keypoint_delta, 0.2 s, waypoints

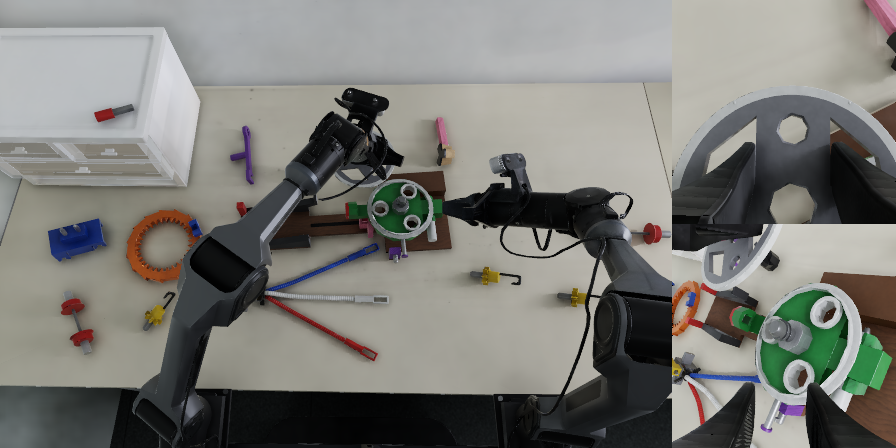R 175 828 362, -77 56 31, 64 66 39, 26. L 22 837 490, 20 88 44, 92 -1 -39, 38. Camera 989, -4 93 37, 100 4 0

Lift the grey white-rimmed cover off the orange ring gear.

R500500500497497498503503502 L499517521466498520536497490
